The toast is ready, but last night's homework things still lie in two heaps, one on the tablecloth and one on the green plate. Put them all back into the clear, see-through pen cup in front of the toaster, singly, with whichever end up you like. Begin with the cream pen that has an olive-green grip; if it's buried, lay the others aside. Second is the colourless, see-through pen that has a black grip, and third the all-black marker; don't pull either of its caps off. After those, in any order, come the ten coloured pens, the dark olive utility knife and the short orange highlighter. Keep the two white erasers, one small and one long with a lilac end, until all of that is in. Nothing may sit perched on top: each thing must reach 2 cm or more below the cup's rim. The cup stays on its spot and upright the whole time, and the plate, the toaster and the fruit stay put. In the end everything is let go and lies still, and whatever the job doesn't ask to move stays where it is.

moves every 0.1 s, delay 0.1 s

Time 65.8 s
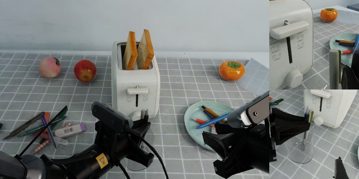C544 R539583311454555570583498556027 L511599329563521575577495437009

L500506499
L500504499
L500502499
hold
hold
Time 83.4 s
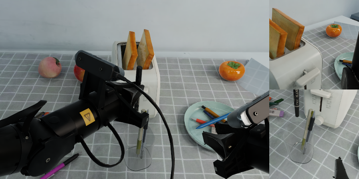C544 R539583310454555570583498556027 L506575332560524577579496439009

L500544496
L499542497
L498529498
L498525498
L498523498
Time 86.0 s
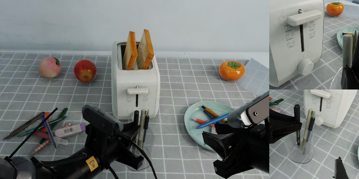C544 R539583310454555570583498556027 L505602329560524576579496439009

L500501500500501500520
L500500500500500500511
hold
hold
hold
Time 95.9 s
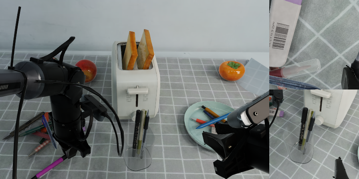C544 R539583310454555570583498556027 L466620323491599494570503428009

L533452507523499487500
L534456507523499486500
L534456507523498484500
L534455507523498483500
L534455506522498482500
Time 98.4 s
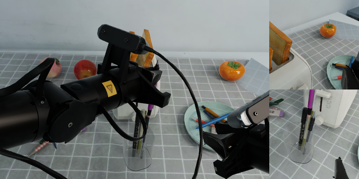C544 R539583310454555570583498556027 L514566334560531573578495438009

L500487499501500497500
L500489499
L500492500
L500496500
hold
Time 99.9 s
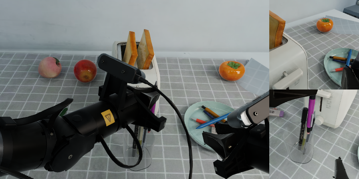C544 R539583310454555570583498556027 L514579331563528572576494436009

L497534496
L497530496
L498528496
L497529496
L497526497
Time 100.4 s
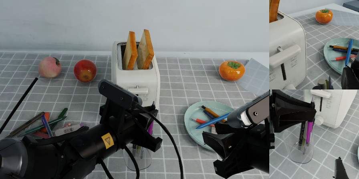C544 R539583310454555570583498556027 L514590330564528572576493435009

L497523497
L497520497
L496519497
L496518497
L496518497499500502500
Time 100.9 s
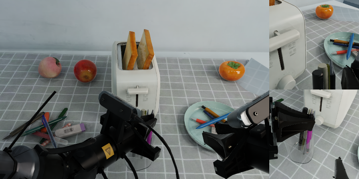C544 R539583310454555570583498556027 L514596329564527572576493435009

L496518497
L497517497
L497514497
L497511497
L497509497
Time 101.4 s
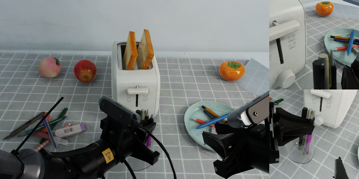C544 R539583310454555570583498556027 L514599329564528572576493435009

L497509498
L497508498
L498504499
L498502500
hold
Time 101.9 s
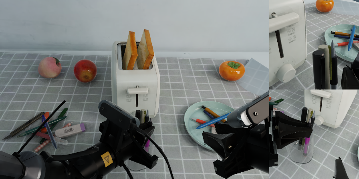C544 R539583310454555570583498556027 L513601328564529571576494435009

hold
hold
L499500501500500500519
L499500501500500500519
L500500500500500500511
hold
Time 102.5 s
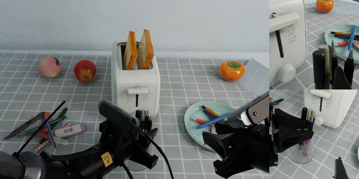C544 R539583310454555570583498556027 L513601328564529571576494435027

hold
hold
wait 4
R504503505495504502500 L495490496498500501500
R509506509491507503500 L490479492497500503500
R512508513487510504500 L484471485495500505500
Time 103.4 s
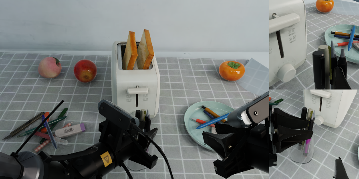C544 R539583311455556570584500554027 L513600327564530571576494435027

R513510515486511505500 L480469480494501506500
R511509514487510504500 L480475481493501507500
R511510513487510504500 L476483477493500508500
R511509513488510503500 L472490472493500509500
R512508513488510504500 L469493468493500509500
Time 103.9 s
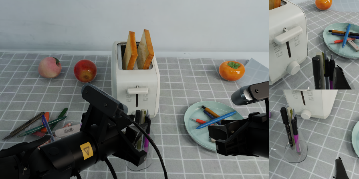C544 R544586316461565565591514540027 L505588320562538569576496435027

R512509514487511504500 L468494467494500509500
R512509514487512505500 L468494467494500509500
R511509513487512505500 L469495467494500509500
R513511515486514506500 L470495469494500509500
R515512517484516506500 L471496470494500509500
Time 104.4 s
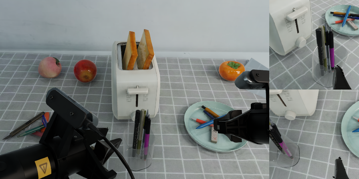C544 R549589321467573560594523523027 L492584307556550566576500435027

R517513518483517507500 L481498479495501506500
R517513518482518507500 L491501488497501504500
R517513518482518507500 L497502494
R517513518482518507500 L498500497
R518513518483518507500 L499500497
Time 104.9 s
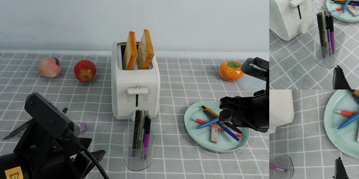C544 R555593329474583549594534493027 L487583301553555564576502435027

R518513517483518506500 L499500497
R517513517483519506500 L499500498
R517513517483519506500
R518514516483519506500
R519514516483519506500
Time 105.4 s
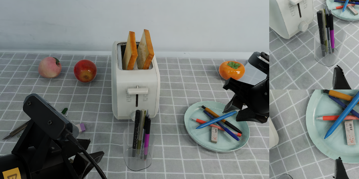C544 R562598337477590536585537461027 L486583301553556564576502435027

R519514516482519505500
R519514516482519505500
R519514515482519505500
R519513514483518505500
R514510508488513503500
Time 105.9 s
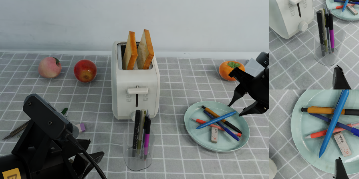C544 R569603345478595521568530433027 L487583301553556563576502435027

R512509507489511502500
R511508506490510502500
R511508507490510502500
R510507504491509502500
R509506503492507501500
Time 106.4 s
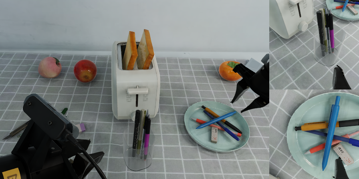C544 R573605350478597513555524420027 L487583301553556563576502435027

R508506503492507501500
R508506504492507501500
R509506503492507501500
R508506502494505501500
R506504499496503500500
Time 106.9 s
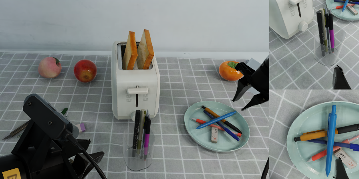C544 R575607352477597507547518414027 L487583301553556563576502435027

R504503498497502500500
R503503498
R503502498
R503503498
R502502498
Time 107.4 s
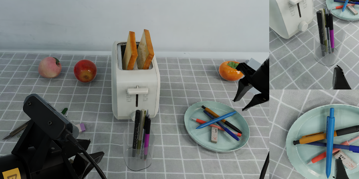C544 R576607352477597506545516412027 L487583301553556563576502435027

R502501499
hold
hold
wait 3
R501507506
R502513513
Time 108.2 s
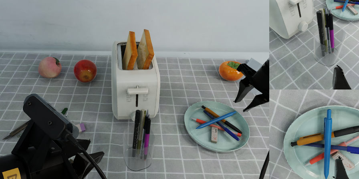C544 R576608352477597505545515412027 L487583301553556563576502435027

R502522519500500499500
R502526520
R501521515
R498519511
R496516508501500499500
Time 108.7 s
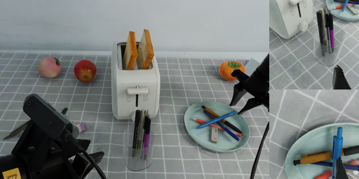C544 R577617357477597502545513412027 L487583301553556563576502435027

R495516507
R495513506
R494511505
R494509504
R494509503
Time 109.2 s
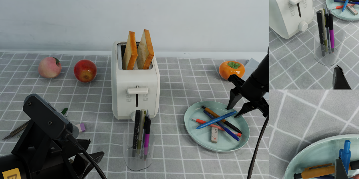C544 R577622359478598502545512411027 L487583301553556563576502435027

R494510501
R494511500
R494511499
R494509499
R495506499
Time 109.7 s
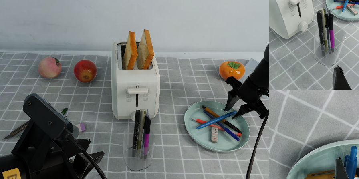C544 R576625360479598503544513411027 L487583301553556563576502435027

R495504499
R495503499
R495503499
R495503498
R496503499
R498502499
hold
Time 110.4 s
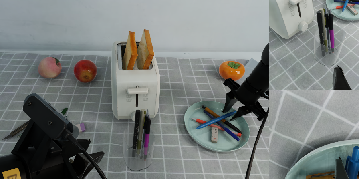C544 R575626359479598503545513412027 L487583301553556563576502435027

hold
hold
hold
R500499500499500500495
R500499500499500500495
R499499500499500500494
